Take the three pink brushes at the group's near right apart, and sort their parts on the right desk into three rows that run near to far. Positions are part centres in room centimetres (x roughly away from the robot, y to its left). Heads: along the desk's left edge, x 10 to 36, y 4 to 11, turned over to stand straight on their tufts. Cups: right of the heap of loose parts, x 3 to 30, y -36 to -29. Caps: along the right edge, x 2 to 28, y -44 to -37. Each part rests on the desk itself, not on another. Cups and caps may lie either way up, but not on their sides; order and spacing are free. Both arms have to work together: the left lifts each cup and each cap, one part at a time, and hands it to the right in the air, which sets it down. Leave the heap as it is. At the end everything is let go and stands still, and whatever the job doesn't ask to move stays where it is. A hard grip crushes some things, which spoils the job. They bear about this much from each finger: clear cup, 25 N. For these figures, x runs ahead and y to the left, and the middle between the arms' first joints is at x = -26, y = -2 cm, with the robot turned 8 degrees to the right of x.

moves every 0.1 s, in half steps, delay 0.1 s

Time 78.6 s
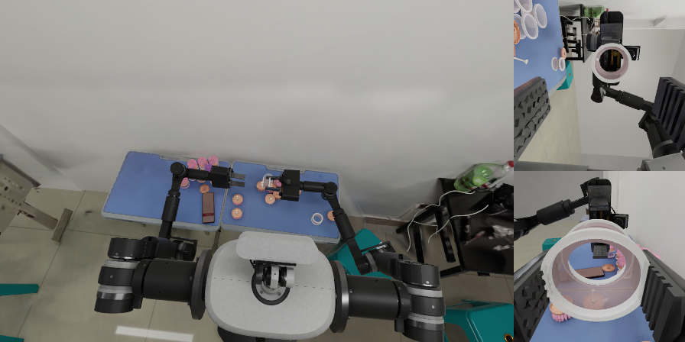C560 R516780388401513510511509599047e620788306 L480782393598516491516401500066e402790319

R609534488467508440500e612456534 L411528524510500567500
R598534491466514438500 L416526523510500569500
R596530492468516438500 L418524520508502568500
R594528494470520438500 L418522522508502568500e461450563
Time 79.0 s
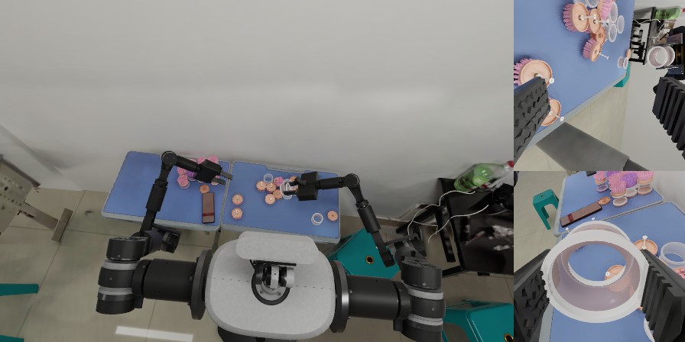C560 R540789385423563508533530589047e641776315 L459790398573568492568427494066e386780331

R592528494472524437500 L421524524510502567500e475450560
R590526495475526439500 L425520523510502565500
R588524493479528438500 L422522522508502568500
R586524493483530438500 L420524522508502568500
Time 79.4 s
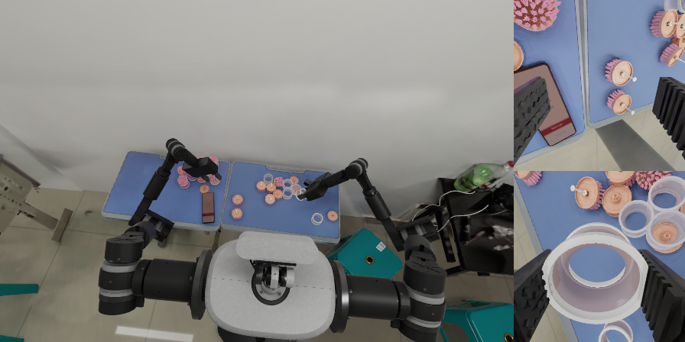C560 R559796382458591504562526574047e646766325 L444795402535594496593465491066e381772341

R584540491487530439500 L430544519507500558500
R581556490489530443500 L438564517505500548500
R551584492494518462500 L465558507502502526500
R522608497497508480500 L488542500499500508500
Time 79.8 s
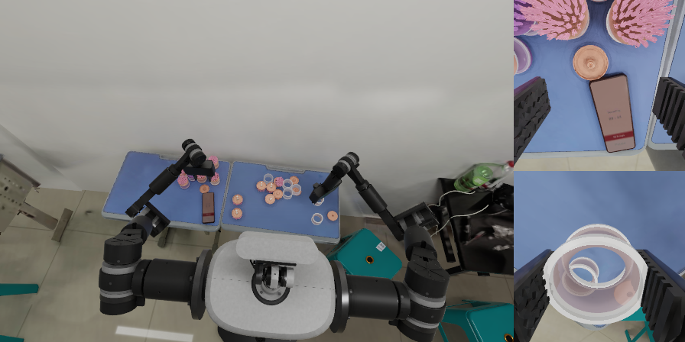C560 R576811381498600502582500557047e644762330 L432806406501600501599499490066e379767346

R509596493497504492500e483540470 L496524499e509512491
R501574492e487536470 L500508498e509508495
R499550494
R499530496
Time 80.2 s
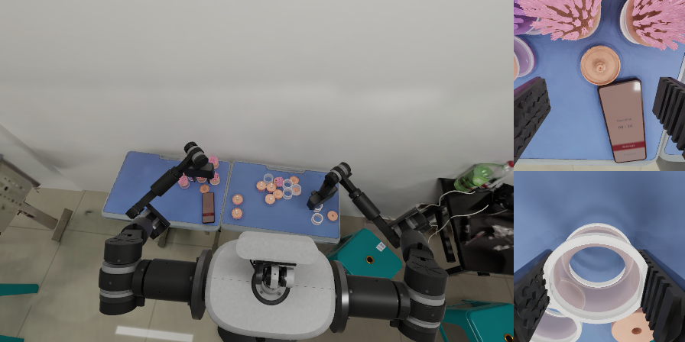C560 R577825380500600500582499557047e642767326 L430808406500600500600500490066e379768345

R500514498
R499504496
hold
hold
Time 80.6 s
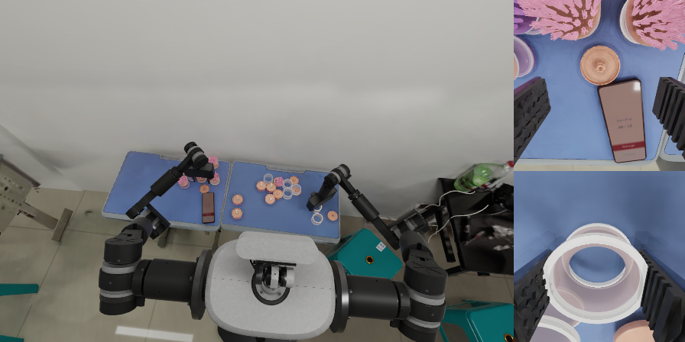C560 R577826380500600501583499556047e642768325 L430808406500600500600500490066e379768345

hold
R502500500500500500517 L500514500
R500500500500500500517 L500528498
R500484500500500500505 L497558496
R500468500 L495582495
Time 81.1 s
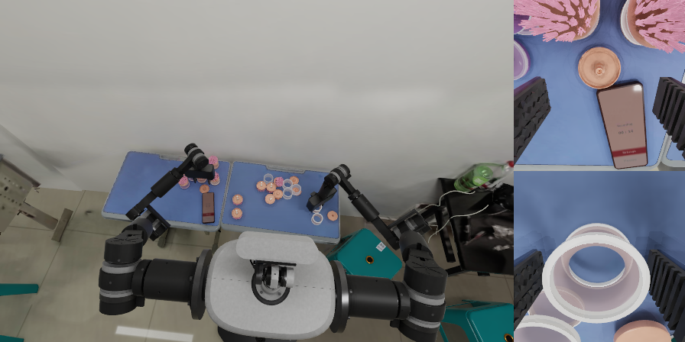C560 R577826380501600500582499557064e642767326 L431814406501600501600499490066e379770343

R500440502 L495578491
R500418502 L495568493
R499432506 L497546496
R499454506 L497528494
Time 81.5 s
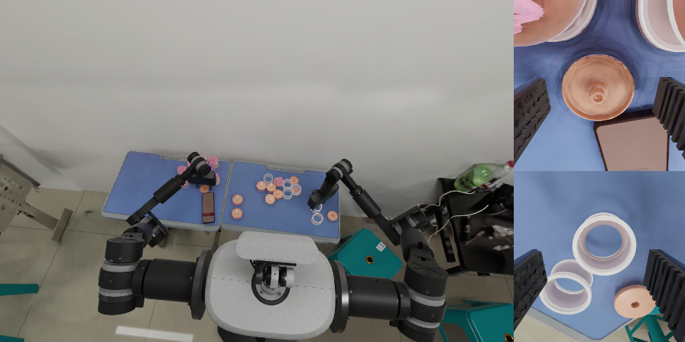C560 R576813379500600500582500557064e642764329 L430828405501600500600499490066e379774339

R500478502 L498512498
R500494502 L500504498
hold
hold
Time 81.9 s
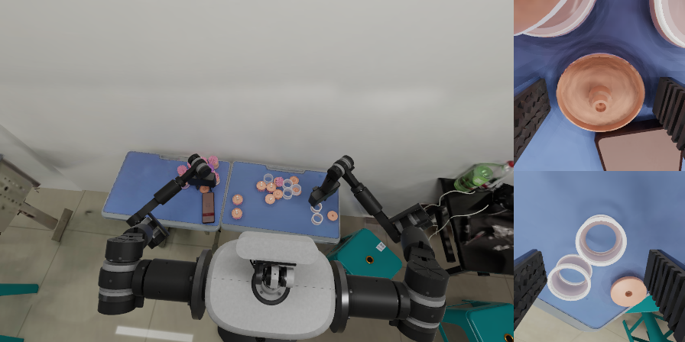C560 R576810380500600500582500557064e642763330 L430830405501600500600499490066e379774338

R500500500500500500506 L500502500500500500495
R500500500500500500506 L500504500500500500495
L500504500500500500490
L500502500500500500490
L498500500500500500490
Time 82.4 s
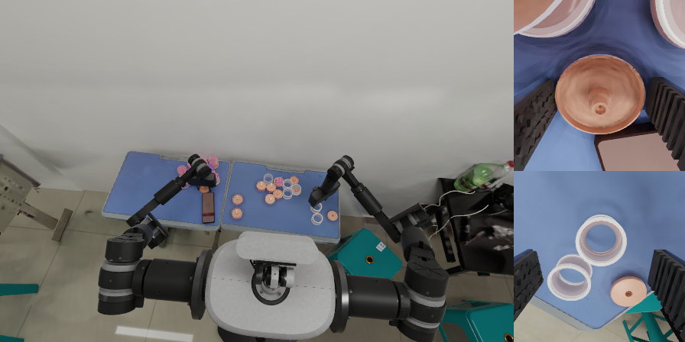C560 R576810380500600500582500557069e642763330 L430830405501600500600499490055e379775338

L500500500500500500490
L500500500500502500490
L500500500500500500490
L500500500500500500495
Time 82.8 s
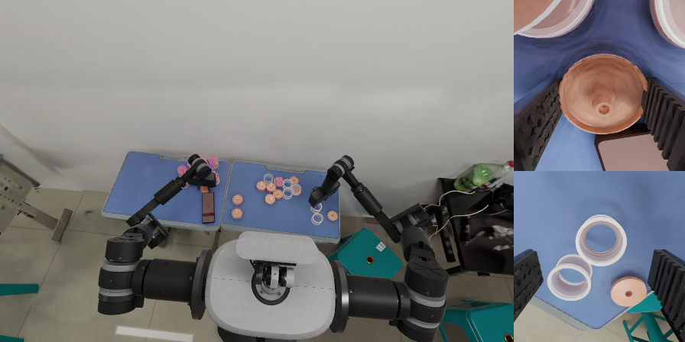C560 R576810380500600500582500557069e642762331 L430830405501600500600499490049e379775338

L500500500500500500495
R488486502 L500482500500500500495
R476474504500498502500 L500462500500500500505
R445454510503488520500 L520430497500500490500
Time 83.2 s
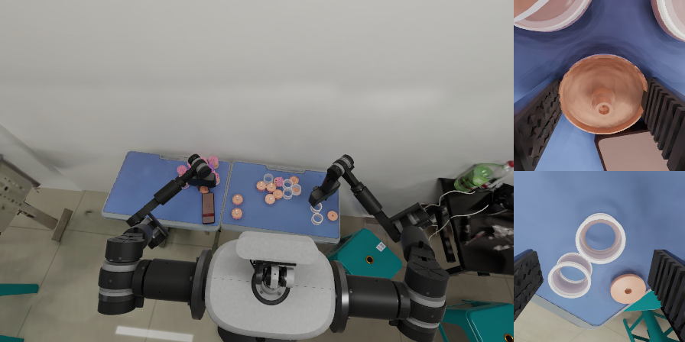C560 R575807380500600500582500557069e641762331 L430828404500600499599500490049e379774338

R421438514505480536500 L538404494499500478500
R419444514512474551500 L565412490497500456500
R419456514515468560500 L587426487496500436500
R429468509517470560500 L584436481494498430500
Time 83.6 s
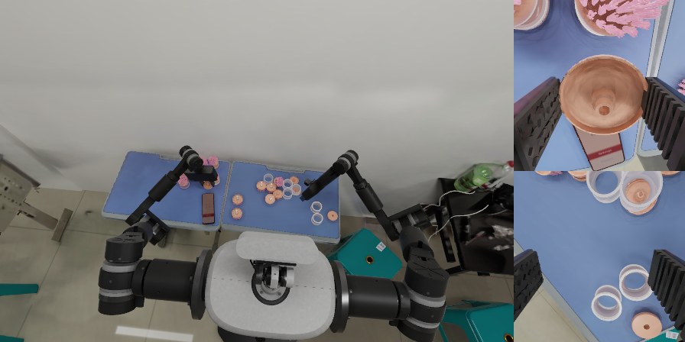C560 R555794383462593504563522575069e640765329 L443809402532595497594468490049e380775337

R429468509521472560500 L580440482493498428500e533544451
R429470509525474559500 L580442482493498428500e547548448
R427470509527476559500 L584440481491498429500
R426474507529480558500 L580440480491500429500
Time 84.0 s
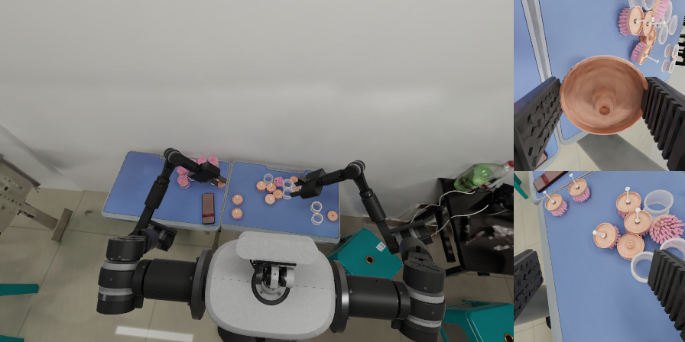C560 R539786386424564508532526591069e639775318 L462795398577564493563423492049e387783327

R422472508531484560500 L580442482491498429500
R418476506533488560500 L586444481491498429500
R414480507534490562500e384560441 L594444478492500430500
R396484506528494552500e362544458 L600462481493500451500e598520467
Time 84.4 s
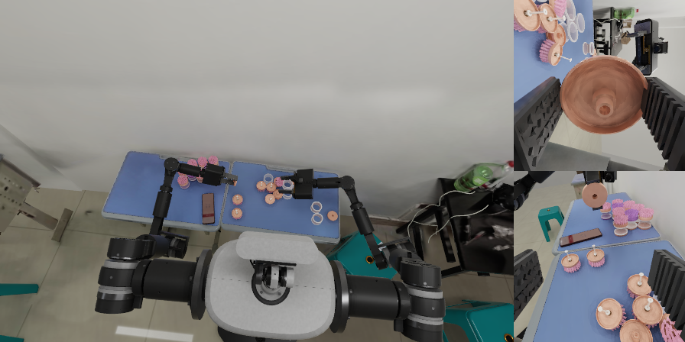C560 R522779389403521510512506599069e625786307 L480781393599514490514401496049e401790319

R378486510521498543500 L607476484493500469500e589510476
R394490506512498525500 L583484488498500484500
R414494505499500506500 L553496492
R442496503 L526498496
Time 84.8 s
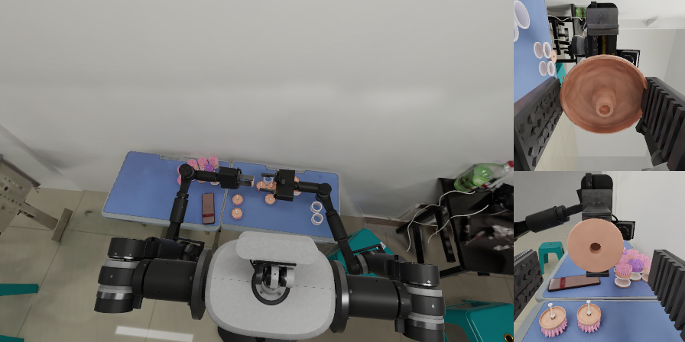C560 R500778391401501511511500599069e604790303 L497779391600501491500400499049e414792315

R462496502 L508498497e478500503
R482498501 Le474500504
R494498499 L496506499
hold
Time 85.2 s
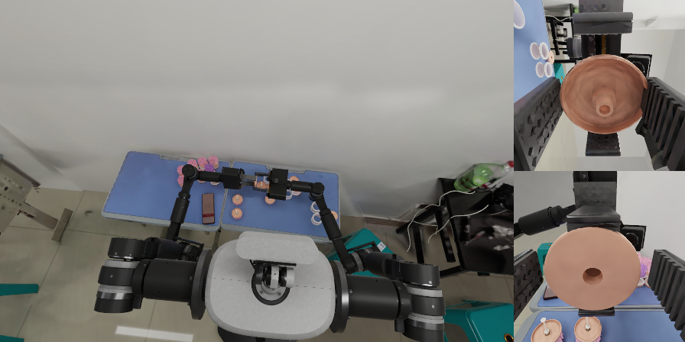C560 R496778391401501511511500599069e600790304 L499778391600500490500400499049e413792315

hold
hold
hold
R500500498500498500495
R501500494500498500495
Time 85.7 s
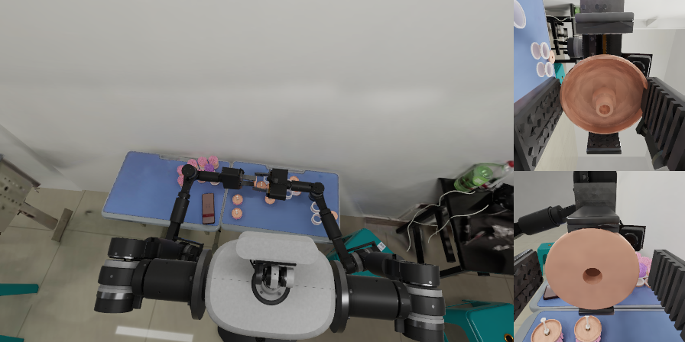C560 R496778391401501511511500599066e600790304 L498778391600500490500400499049e413792315

R499498496500500500490
R500500498500500500490
R500500500500500500490
R500500500500500500490
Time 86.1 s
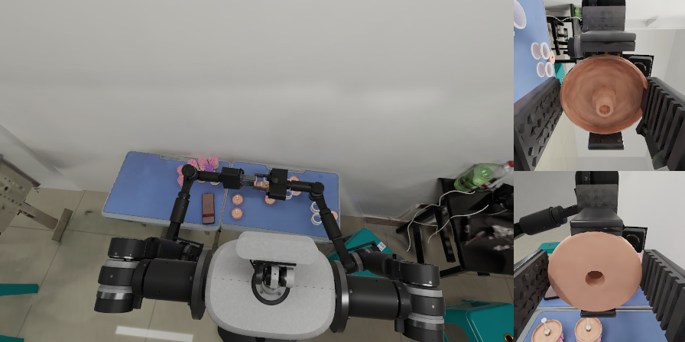C560 R496778391401501511511500599052e600789304 L498778391600500491500400499049e413792315

R500500500500500500490
R500500500500500500490
R500500500500500500495
R500500500500500500495 L500500500500500500517
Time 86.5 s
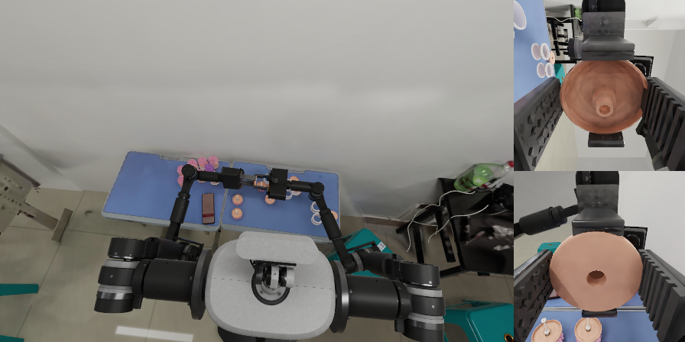C560 R496778391401501511511500599050e600790304 L498778391600500491500400499049e413792315

R500500500500500500495 L500500500500500500517
R518500497500500500505 L482500503500500500506
R536500497 L464500503e464498505
R568504494499500496500 L429508513514500510500e438494515
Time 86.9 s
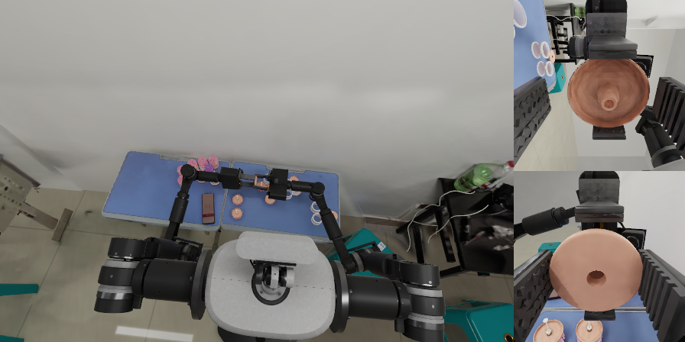C560 R498777390400501510510499600050e604790304 L495778391600499490499400499066e408792316

R596506492497500494500 L402516519528502522500
R614518493487502480500 L411518530548506535500
R623526496477504465500 L428522535564510547500
R623532498472506452500e610476518 L441520535566518549500
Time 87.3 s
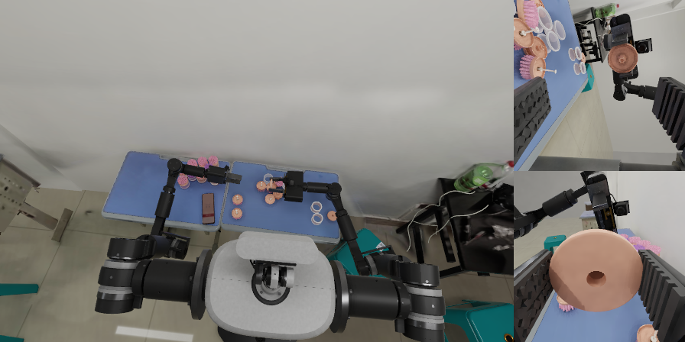C560 R520780387402515509511510599050e620789303 L477783396596528491523409465066e395787323

R619534500467508442500e600460535 L448520532564524547500
R616528503469514442500 L450520532560530548500e463452562
R616530503471518440500 L448520532556536550500e469450561
R613528501471520440500 L450516534552542549500
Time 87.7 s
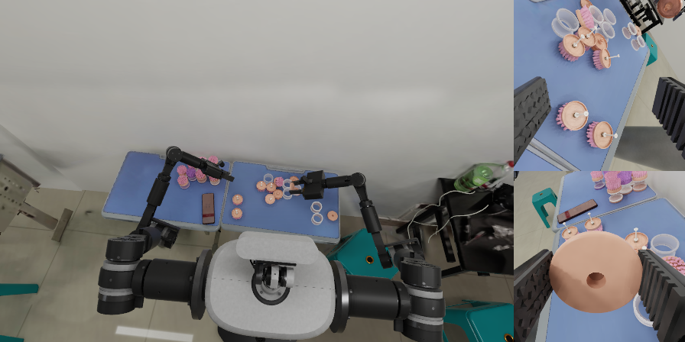C560 R548789387423563508534530589050e641778313 L465789404573568492535453419066e385776337

R612526503473522439500 L450516534548546549500
R612524503477526439500 L448518534542550550500
R612524503479528440500 L448518532538552551500
R612524503483528440500 L448518534532556552500
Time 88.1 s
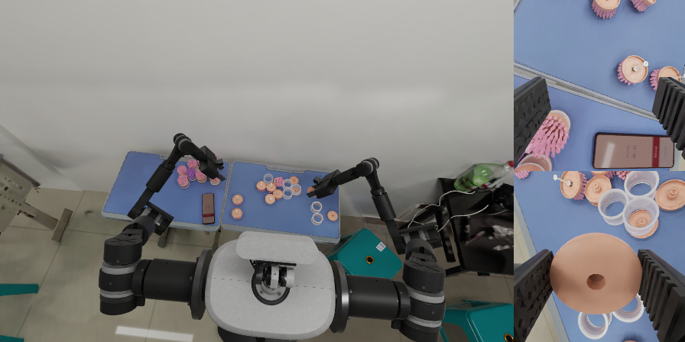C560 R570795386456590504560526575050e649768321 L455794409543590495513489402066e381765348

R609524502485530440500 L450520532526560553500
R597544502490526449500e500482516 L452538533519556548500
R585566501494522458500e499502496 L454558531513552545500
R550594495494514477500 L472554516504530530500
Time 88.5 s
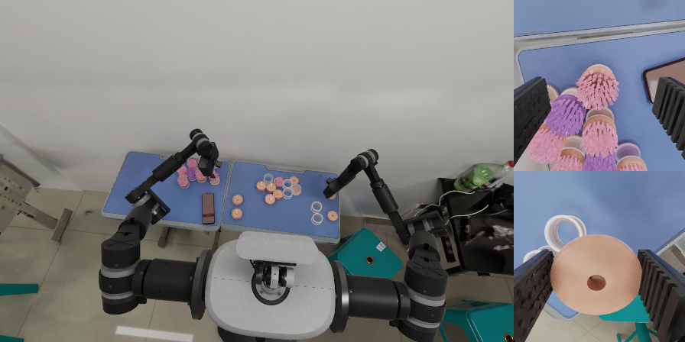C560 R593805387496600502581502558050e651762326 L444803417505600500470501405066e381754357

R518610495499506490500 L493544505500510512500
R507594493 L498524502
R501570492 L500506498e507512493
R499544496 Le507512493
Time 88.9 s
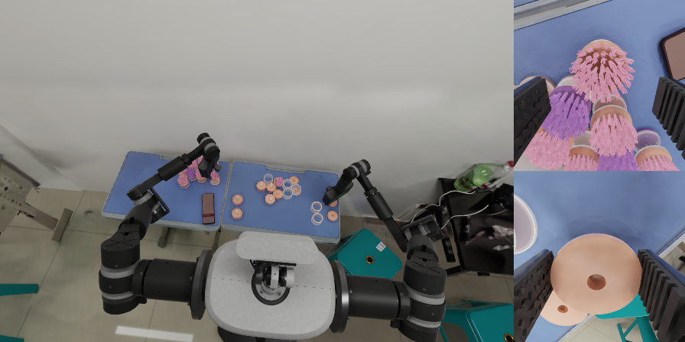C560 R596824386501600501583499556050e650767322 L442808418499600500466500406066e383753359

R499528496 L504500497
R500514498
R500504498
hold
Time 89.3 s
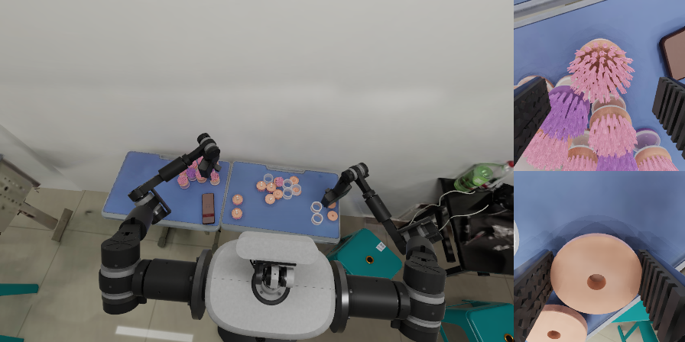C560 R596827386501600501583499556050e650768320 L442808417499600500466499406066e383755358

hold
R500500500500500500514 L502514500
R500500500500500500514 L502526500
R500484500 L502540500
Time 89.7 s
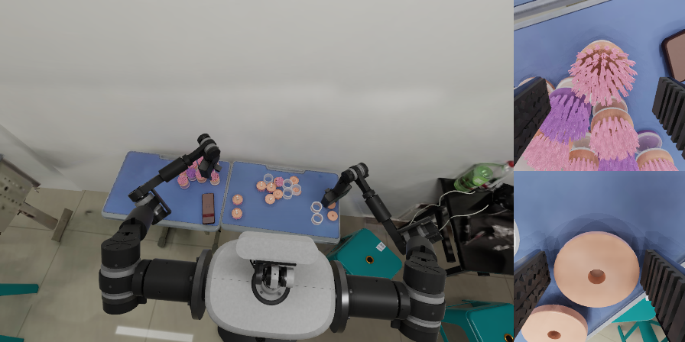C560 R596827386501600500583499556064e650768321 L442812418500600500466500406066e384756357

R500468500 L502550500
R500440502 L504540497
R500418502 L501526496
R499432506 L500512498
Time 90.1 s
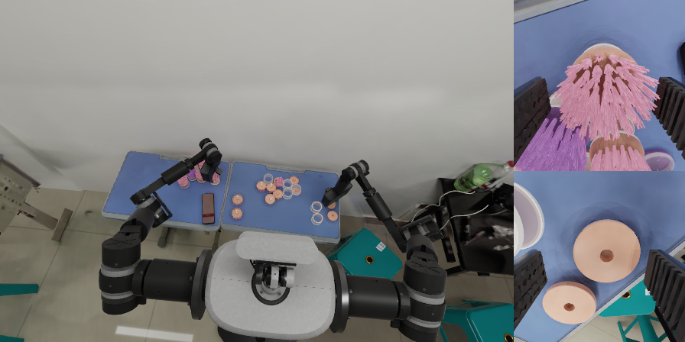C560 R595817384501600499583500557064e650766323 L443818418500600500466500406066e385758356

R501454506
R501476504 Le505510495
R501494504 Le505508495
hold
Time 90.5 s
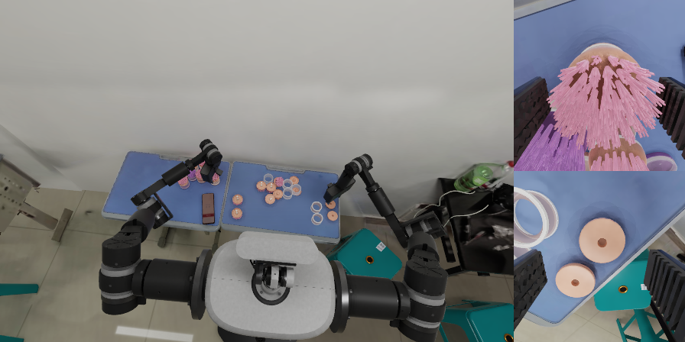C560 R595811385501600500582499557064e650763325 L443819418500600500466500406066e385759355

hold
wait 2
L500500500500500500494
L500500500500500500494
L502500500500500500489
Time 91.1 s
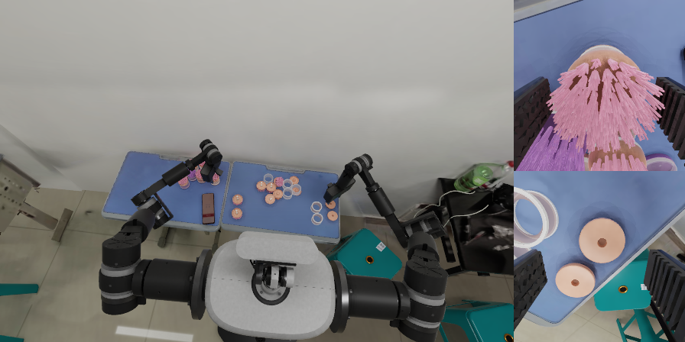C560 R595811385501600500582499557064e650763325 L443819417500600500466500406062e385759355

L500500500500500500489
L500500500500500500489
L500500500500500500489
L500500500500500500489
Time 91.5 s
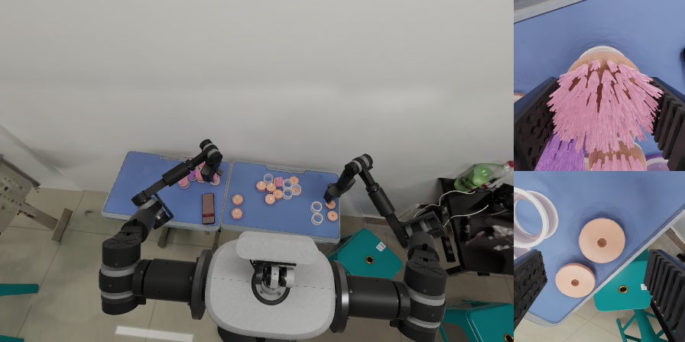C560 R595811385501600500582499557064e650763325 L443819417500600500466500406049e385759355

L500500500500500500494
L500500500500500500494
L500500500500500500494
L503500493500500500504
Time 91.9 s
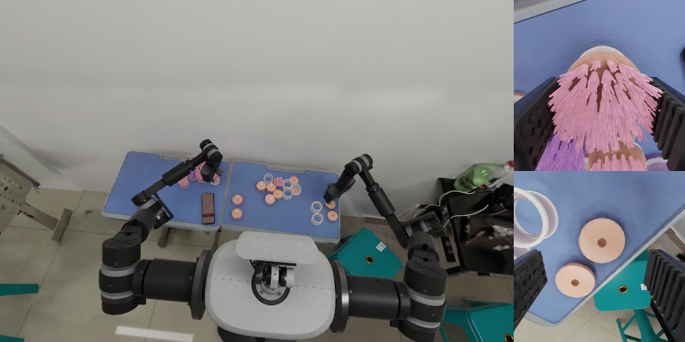C560 R595811385501600500582499557064e650763325 L443819417500600500466500406049e385760355

L506500485
L504502489500476500500
L502504498500454500500
L504504497500436498500
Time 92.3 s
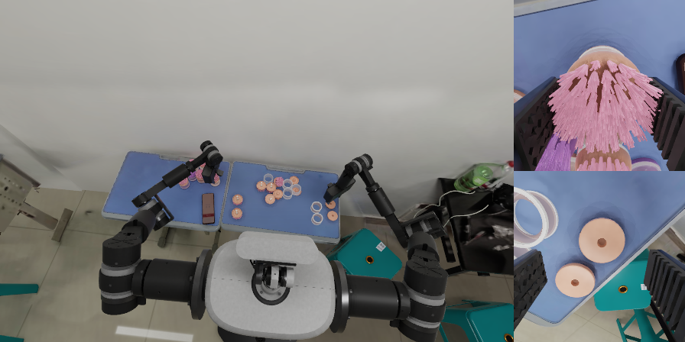C560 R595811385501600500582499557064e650763325 L443819416500600500492500400049e388763353

L504504497500420498500
L504504497500418500500
L505504495500418500500
L507504495500418498500e546536473
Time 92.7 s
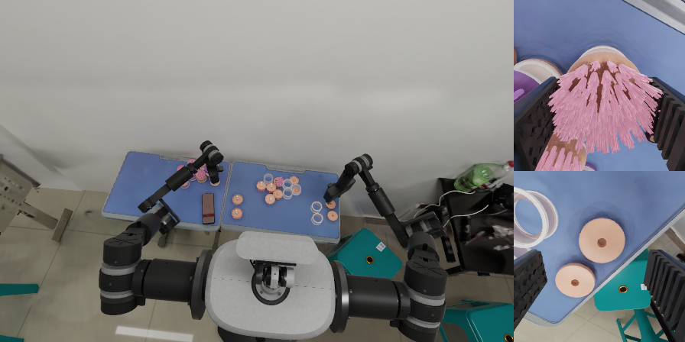C560 R595811385501600500582499557064e650763325 L443819416499600501547501412049e393768350

L507504495500418498500e552536472
L509504495500416498500
L507504495500418498500
L507496495498444498500
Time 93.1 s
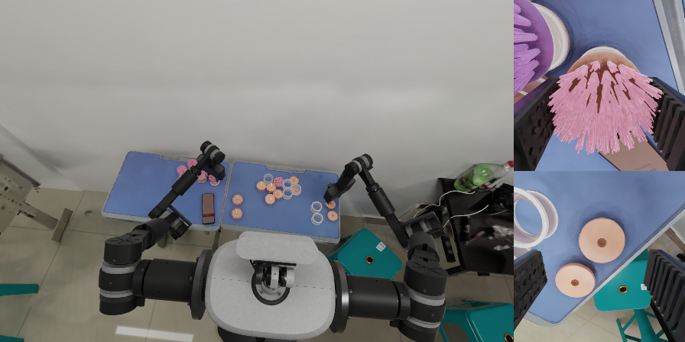C560 R595811385501600500582499557064e650763325 L443819416499600502592502460049e402773345

L507490495498470498500
L504492499500486498500
L504498499
hold
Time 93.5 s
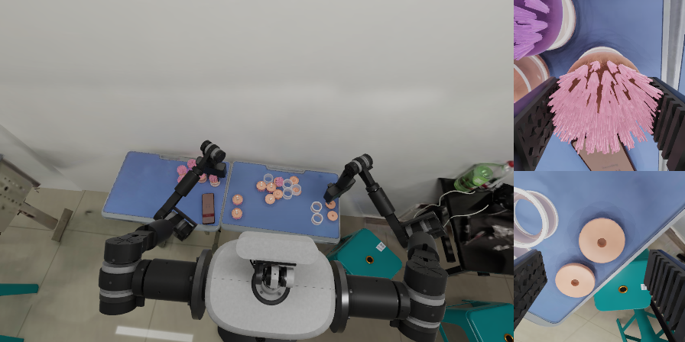C560 R595811385501600500582499557064e650763325 L444819415500600500596500473049e406775344

hold
R486486500500498502506 L500482500
R472472500500498502506 L500464500
R440452503503492518500 L515434494500498486500
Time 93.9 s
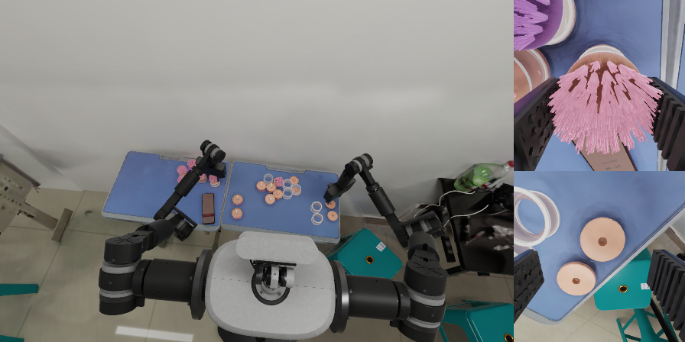C560 R591807385498600500582502558069e649763326 L444814414502600499596498473049e406774344

R414434505505484534500 L530408487498498472500
R408440506509478549500 L547420479497496452500
R402450505515472562500 L559438473494492434500
R411462499518472564500 L556450469492492430500
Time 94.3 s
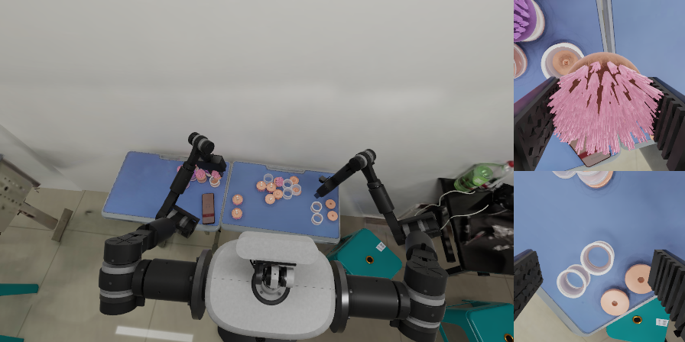C560 R571794387463593505566523571069e647766324 L453798410534594497591466476049e409775342

R415468501520474564500 L552454470490494431500
R417470500522478563500 L550456470488494431500
R415470499524480565500 L550454472488494431500
R413470497528482565500 L550454470488494431500
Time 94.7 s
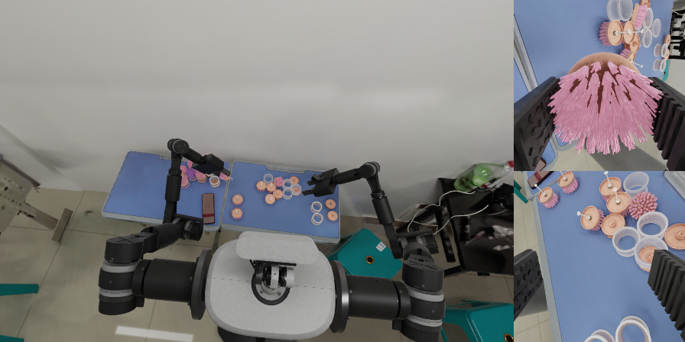C560 R552786388422562509535532588069e642777313 L465787403577563492561423483049e415781333

R413470497530486564500 L550456470486494431500e523528448
R411470497530490564500e392564439 L550456470486496431500e519528449
R409468498530492564500e371556449 L546462469486498433500
R403462498532496566500 L556458469486498431500
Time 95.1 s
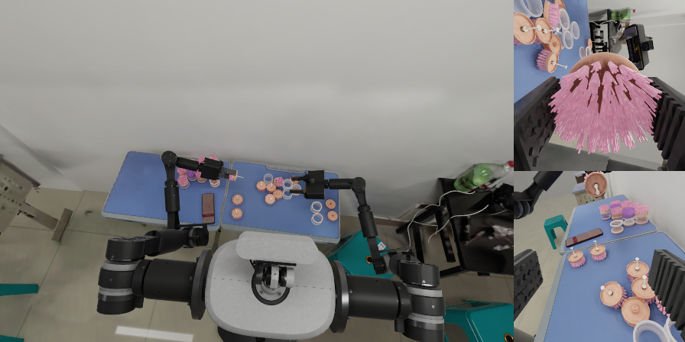C560 R531777388401509510511514598069e620790301 L477775396599507490507400494049e423787322

R399460503532500566500 L565456472484500432500e545516449
R385458503524502555500 L577458476488502447500e536512458
R376456507516502542500 L585468475491502465500
R392458506510500523500 L570474483495502482500
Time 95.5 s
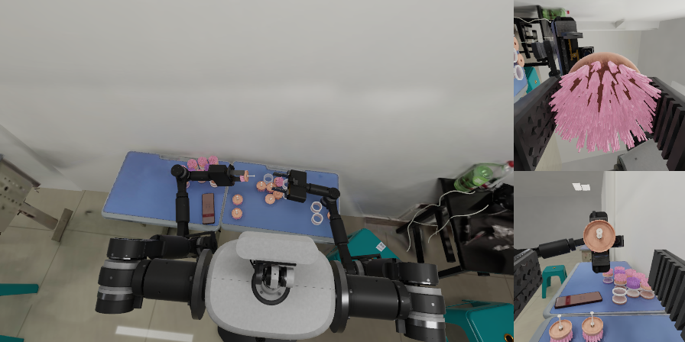C560 R511770390404474511511500599069e597792298 L491767392596473491473404501049e430789315

R412466507501500508500 L547484491e496508486
R442476505 L522492497e462516492
R462484502 L503506493
R482492501 L498504498
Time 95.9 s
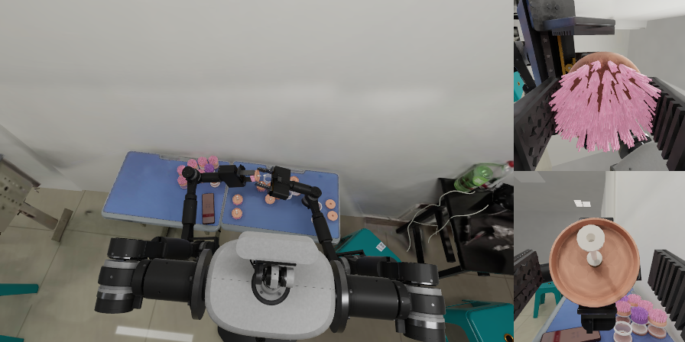C560 R498765391405470510511500599069e585790300 L498765391595471490471404502049e432790313

R494496499 Le488504498
Le488504498
hold
hold
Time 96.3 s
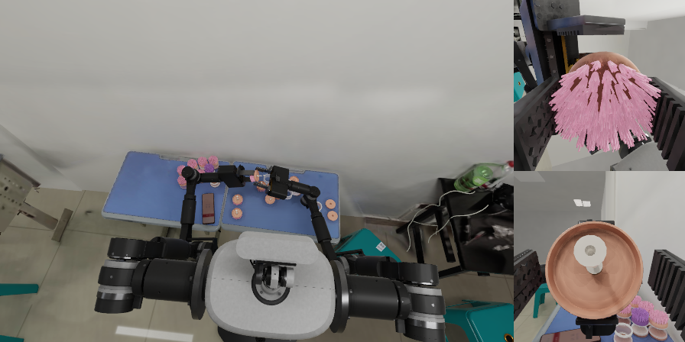C560 R497765391405470510511500599069e585789300 L498765391595471490471404503049e430790313

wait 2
R498500498500500500495
R493498497500500500495
R496498499500500500490
R500500500500500500490e509500503
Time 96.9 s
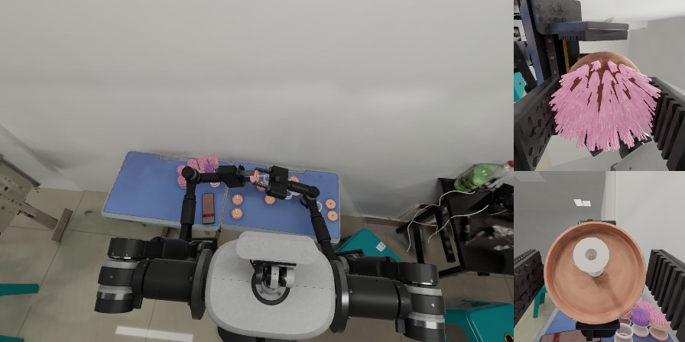C560 R496765391405470510511500599060e585789300 L498765391595471490471404502049e430790313

R500500500500500500490e510502502
R498500498500500500490
R500502500500500500490
R500500500500500500490
